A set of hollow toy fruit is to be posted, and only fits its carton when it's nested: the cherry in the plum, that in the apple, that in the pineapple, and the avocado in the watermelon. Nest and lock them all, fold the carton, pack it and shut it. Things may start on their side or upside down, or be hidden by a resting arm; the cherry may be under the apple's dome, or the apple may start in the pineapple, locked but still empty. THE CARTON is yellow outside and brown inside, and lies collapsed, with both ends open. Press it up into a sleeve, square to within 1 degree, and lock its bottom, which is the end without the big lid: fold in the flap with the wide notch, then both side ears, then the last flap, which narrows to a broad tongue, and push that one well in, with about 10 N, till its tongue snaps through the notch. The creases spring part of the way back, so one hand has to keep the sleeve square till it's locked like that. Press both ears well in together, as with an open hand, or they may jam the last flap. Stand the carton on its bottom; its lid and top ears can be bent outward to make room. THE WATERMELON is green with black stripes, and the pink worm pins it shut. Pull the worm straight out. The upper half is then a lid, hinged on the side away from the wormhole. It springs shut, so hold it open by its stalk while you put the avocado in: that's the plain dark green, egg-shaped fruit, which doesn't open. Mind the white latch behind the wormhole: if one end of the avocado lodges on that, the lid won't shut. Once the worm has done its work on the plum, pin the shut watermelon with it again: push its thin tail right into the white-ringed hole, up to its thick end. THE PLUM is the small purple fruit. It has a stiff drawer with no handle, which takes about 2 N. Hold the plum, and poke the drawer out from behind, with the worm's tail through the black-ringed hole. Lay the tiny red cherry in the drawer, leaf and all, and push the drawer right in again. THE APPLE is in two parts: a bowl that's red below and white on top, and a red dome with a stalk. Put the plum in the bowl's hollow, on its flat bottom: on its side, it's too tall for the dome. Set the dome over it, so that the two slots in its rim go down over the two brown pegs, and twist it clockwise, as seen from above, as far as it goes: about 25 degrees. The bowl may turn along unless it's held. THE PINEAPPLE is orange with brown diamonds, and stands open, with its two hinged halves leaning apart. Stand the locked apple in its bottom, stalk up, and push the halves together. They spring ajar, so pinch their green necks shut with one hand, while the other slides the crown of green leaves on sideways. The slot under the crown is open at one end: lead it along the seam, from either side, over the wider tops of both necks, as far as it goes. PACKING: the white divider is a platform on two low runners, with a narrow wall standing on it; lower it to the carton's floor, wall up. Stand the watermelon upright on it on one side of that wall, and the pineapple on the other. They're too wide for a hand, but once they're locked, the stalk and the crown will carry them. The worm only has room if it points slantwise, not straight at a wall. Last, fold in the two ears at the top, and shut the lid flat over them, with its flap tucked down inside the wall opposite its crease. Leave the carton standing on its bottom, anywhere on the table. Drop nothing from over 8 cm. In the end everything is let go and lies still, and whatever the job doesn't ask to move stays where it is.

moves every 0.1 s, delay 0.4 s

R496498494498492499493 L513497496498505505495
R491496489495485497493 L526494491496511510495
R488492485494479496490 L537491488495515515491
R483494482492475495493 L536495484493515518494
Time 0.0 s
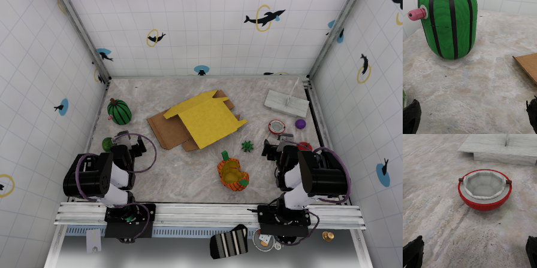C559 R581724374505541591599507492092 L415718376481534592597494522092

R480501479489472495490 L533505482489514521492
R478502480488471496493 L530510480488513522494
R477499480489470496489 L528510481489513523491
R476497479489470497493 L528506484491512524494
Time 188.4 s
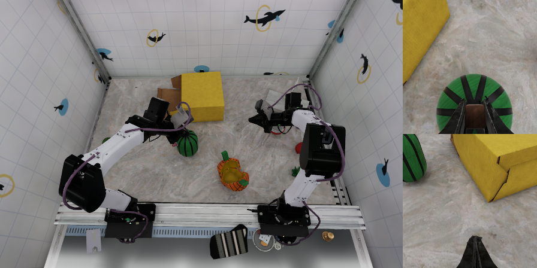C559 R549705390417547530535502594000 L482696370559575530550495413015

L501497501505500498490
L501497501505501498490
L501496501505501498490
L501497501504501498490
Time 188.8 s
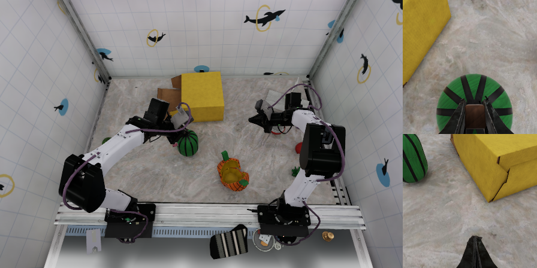C559 R549705390417547530535502594000 L483697371559574531550496414015

L501497501504501498490
L501496501504501498490
L502496501504501498490
L502496502503501499490
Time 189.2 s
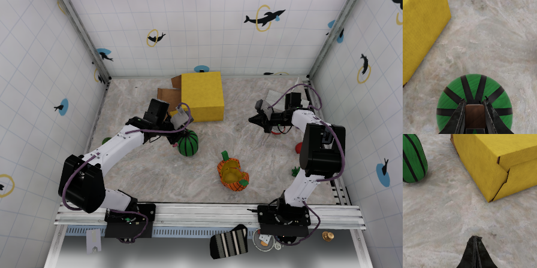C559 R549705390417547530535502594000 L483697371560574531550496414015

L502496502
L501496502
L501497501
L501497501
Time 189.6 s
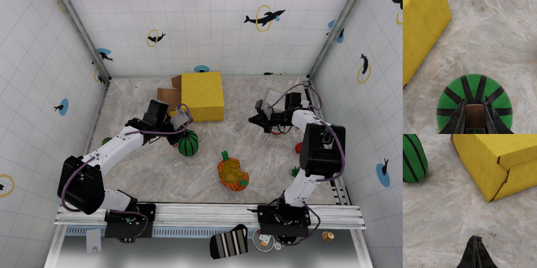C559 R549705390417547530535502594000 L483697371560573532550497414015

L501497501
L501497501
L501497501
R487495494500504499514 L501497501501500499514
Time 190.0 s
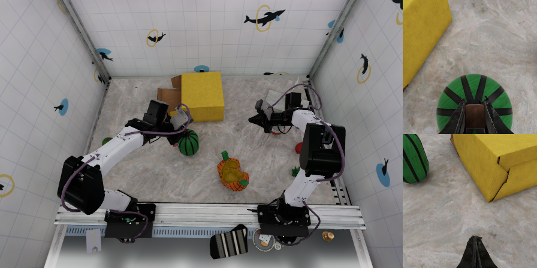C559 R549705390417547530535502594000 L483697371561572533550498414015

R475491487500508500508 L501498501
R466484483502512500505 L500498500
R461473489506514500504 L499502497499500501509
R464470497508516500507 L498505495497500501509
R466472499507518501500 L498506495497500501505
R467474499506520501508 L497508492495500502500
R467473499507521502507 L496511488493501503500
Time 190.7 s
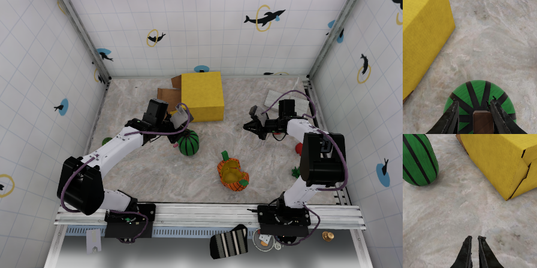C559 R542706382419550531539507592008 L483695372562570536550500413029

R468471499507521502500 L494513484492502504500
R482474506507518503500 L495512485492502504500
R483474507507519503507 L492503485493502503500
R479474504507520503507 L489494485495502502500
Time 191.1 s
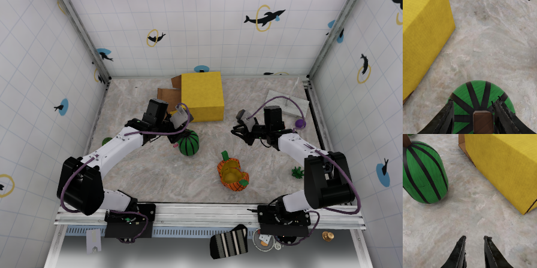C559 R528702375424551539548505587018 L483695372562570536550500413035

R470471496508520503500 L486486485496502501500
R467469493509520504508 L486478490499501499500
R471468498509523505508 L486473495501500497500
R471467500509524506500 L487472497503500496500
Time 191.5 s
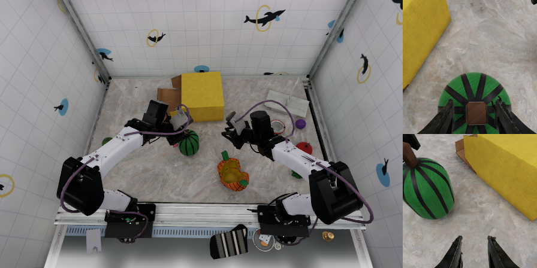C559 R519699372430552548558504581025 L482696369560573532549498413035

R471465503510526507507 L480488490503500494500
R471465505510527508507 L473504484502500492500
R473471506508528507500 L467521477501500491500
R477474505508525507505 L469530477502501490500
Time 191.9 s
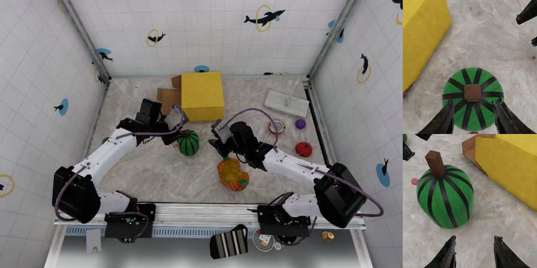C559 R506698363436554555565501576034 L479690368562571534548500412035

R481475505507521507505 L475528481504503489500
R486478505506517507500 L482521485505504489500
R488479505506514506500 L487515489506504489500
R492481506505511506500 L495508492504505492500
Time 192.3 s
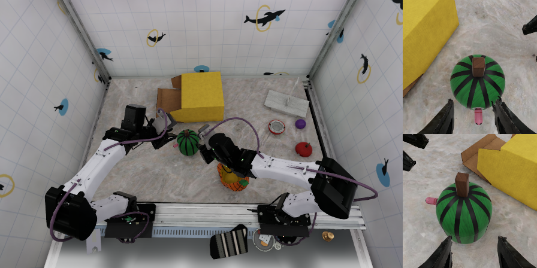C559 R495695358446552566576498565042 L469690363566565539551500414035

R495481507505509505500 L496507493503504493500
R498482508505507505500 L496506493503504494500
R497482507505506505500 L493511492501502494500
R496482506505505505500 L494511491500502495500
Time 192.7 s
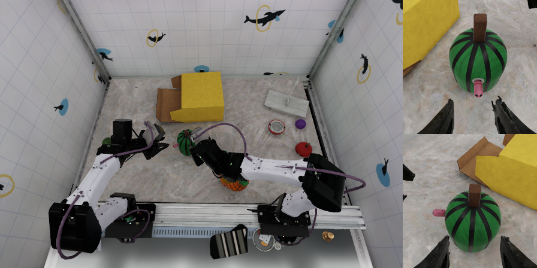C559 R490694357452550573583497556045 L461697359571557542552499415035

R496483506504505505500 L496509492500502495500
R496484505504504505500 L496508492500502496500
R497488504503503504500 L496509492499502495500
R498493503502501503500 L496510492499501495500
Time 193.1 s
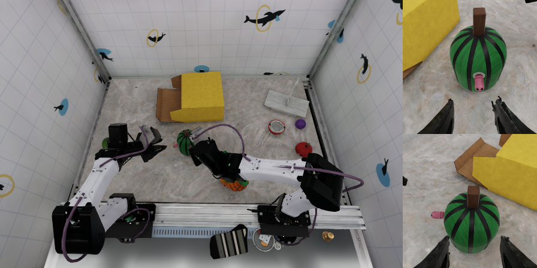C559 R490693357455549574584496554045 L459699358574552544551500414035

R498495502 L498509492498501496500
R497496501 L500507493498502497500
R498498501 L501504495498502497500
L500504495497501498500
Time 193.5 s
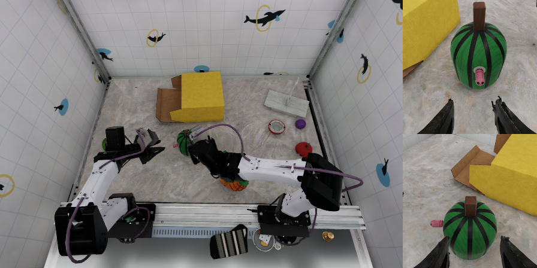C559 R489690358456546577586497550045 L457700357575549545551501414035

L500505496497501498500
L500505496496500498500
L500505496496500498500
L501506496496500498500
